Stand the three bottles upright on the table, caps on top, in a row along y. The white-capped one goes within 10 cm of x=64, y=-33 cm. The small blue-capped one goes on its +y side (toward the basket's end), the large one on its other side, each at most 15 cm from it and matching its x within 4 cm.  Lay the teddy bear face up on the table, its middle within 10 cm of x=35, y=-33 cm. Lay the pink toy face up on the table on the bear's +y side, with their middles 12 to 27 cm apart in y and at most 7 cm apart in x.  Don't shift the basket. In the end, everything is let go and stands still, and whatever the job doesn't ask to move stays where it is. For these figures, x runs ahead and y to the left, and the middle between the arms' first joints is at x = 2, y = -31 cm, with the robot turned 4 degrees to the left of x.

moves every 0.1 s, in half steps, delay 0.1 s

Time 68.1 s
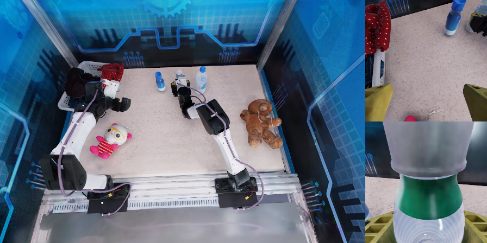C563 R491729437483514597598498518056 L420697384524568570595499468084

hold
hold
hold
hold
hold
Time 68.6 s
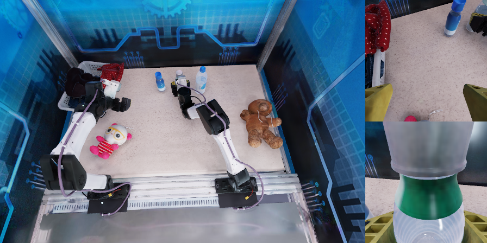C563 R490729437483513598598499518056 L420697384524568570595499468084

hold
hold
hold
hold
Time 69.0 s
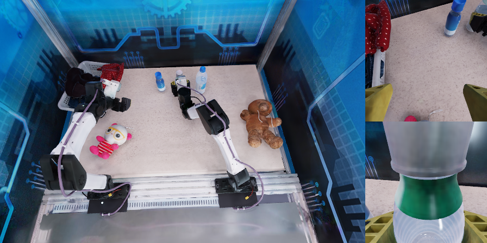C563 R490729437483512598598499518056 L420697384524568570595499468084

hold
hold
R500502500500500498538
R500502500500500498538
R500502498500500498522
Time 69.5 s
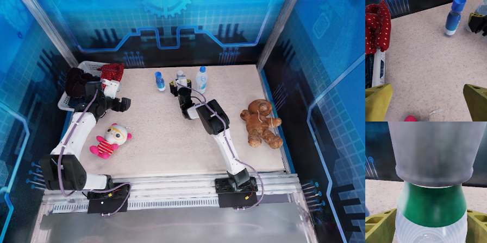C563 R491729437483511598598499517092 L420697384524568570595499468084

hold
R500504498
R500504498
R501502494 L498502498
R501500492498498498500 L497502494498502500500
R504490475498494498500 L491504485494506503500
R505476462498490498500 L486506476493510505500
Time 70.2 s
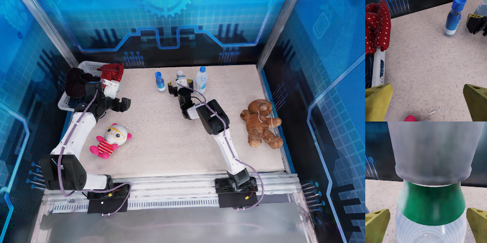C563 R491730436483513598598499517093 L420697384524568569595499468084

R504444446500484500500 L479508463487516508500
R500392443509480504500 L478508455485520509500
R493374463516482509500 L487502462489518506500
R491370461516482509500 L489498459489522508500
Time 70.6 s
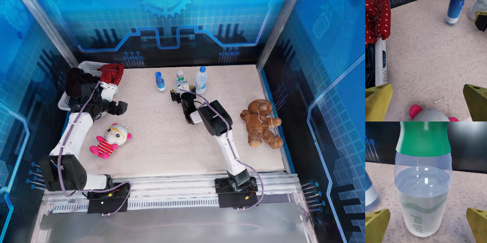C563 R494730427479518596597498522093 L415701379525574563593500464084

R495390448511482506500 L486496454487526508500
R497424452504484501500 L487490464491520508500
R501424447500486502500 L485488460491522508500
R503422440498488502500 L486488456489526508500
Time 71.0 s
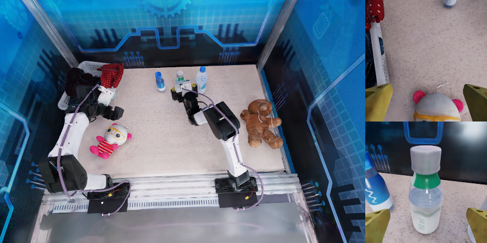C563 R495720421474515595596499527093 L412703373526579555590501456084

R519430425490490500500 L476488447486528511500
R525432422486492501500 L475492443484530511500
R533442425480496500500 L477496439482530511500
R541458425473498499500 L478502437481532509500
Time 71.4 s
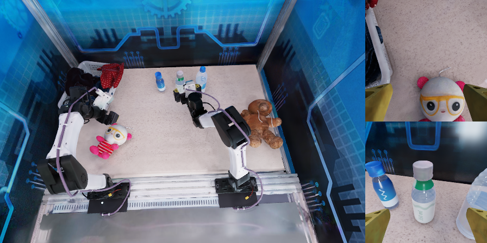C563 R501711411473519594596500528093 L406704366526585546585503447084

R550476426469500497500 L478502435479532510500
R560488428465502498500 L478502437479532510500
R564496427463504497500 L478504437477532508500
R566500427463504497500 L476508435477532508500
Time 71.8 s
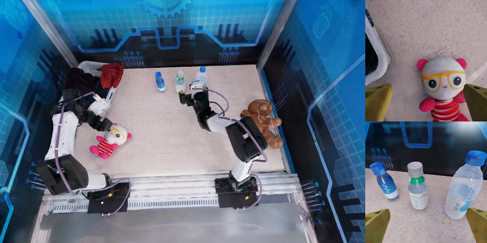C563 R510705402476530592597503524093 L401705358526589537578503437084

R566502425461504497495 L474512434475530509500
R567506423461504497495 L471516432471530509500
R569508420461506497495 L469518432470530512500
R568512416459506497500 L467520433470530512500
